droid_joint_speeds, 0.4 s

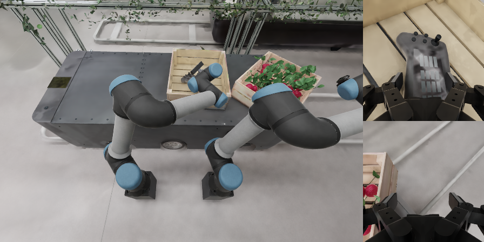R joints -253 -72 75 -123 -75 -24, 405 -884 236, 39 -39 -84, -70 -71 1, 85. L joints -231 -64 86 -120 -54 -99, 643 -99 48, 53 29 -80, 71 -67 22, 68. Camera -151 9 832, 51 -2 -86, 0 -100 2

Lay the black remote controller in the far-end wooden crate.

[0.00, 0.00, 0.00, 0.00, 0.00, 0.00, 0.00, 0.00, -0.01, -0.02, 0.04, 0.00, 0.00, 0.00]
